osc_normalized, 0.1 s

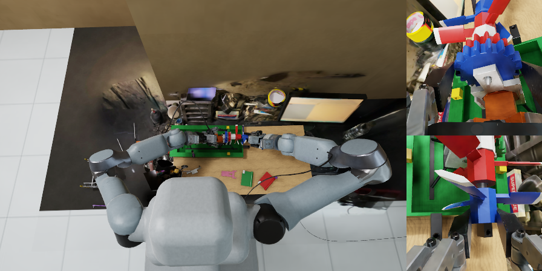R 408 -268 272, 38 48 -79, 91 -4 41, 26. L 411 -150 276, 14 -89 -43, -93 3 -36, 67. Camera 60 -28 1460, 29 0 -96, -3 -100 -1

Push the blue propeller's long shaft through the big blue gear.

[-0.001, 0.008, -0.003, 0.000, 0.000, 0.000, 0.76, -0.002, 0.001, -0.003, 0.000, 0.000, 0.000, -0.59]
